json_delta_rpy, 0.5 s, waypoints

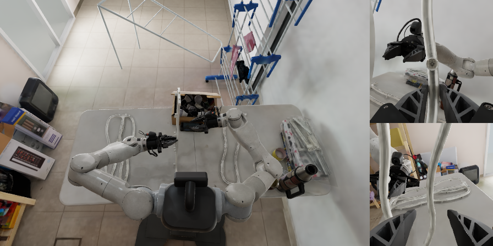R 440 -24 329, -1 96 -29, 98 -5 -19, 43. L 349 69 322, 10 -99 12, -93 -5 36, 14. Camera -118 38 1333, 50 -2 -87, 0 -100 2

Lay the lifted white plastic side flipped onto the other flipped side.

{"right": {"position": {"x": 2.5, "y": 10.7, "z": 8.7}, "rotation": {"roll": 2.2, "pitch": -1.5, "yaw": 2.3}}, "left": {"position": {"x": -1.0, "y": -9.9, "z": 1.6}, "rotation": {"roll": -1.9, "pitch": -1.6, "yaw": -1.5}, "grip": 0.00}}
